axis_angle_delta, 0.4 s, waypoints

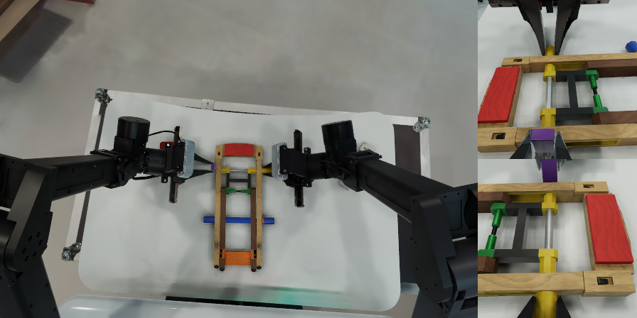R 370 -59 15, -3 83 -56, 100 4 0, 14. L 364 82 37, 4 -93 -37, -100 -4 0, 14. Camera 226 3 759, 22 1 -98, 7 -100 0

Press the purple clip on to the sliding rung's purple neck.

right position: 0.0 -0.3 0.4; gripper: 2.6
left position: 0.0 0.4 0.4; rotation: -0.19 0.95 -0.26 0.4; gripper: 2.7
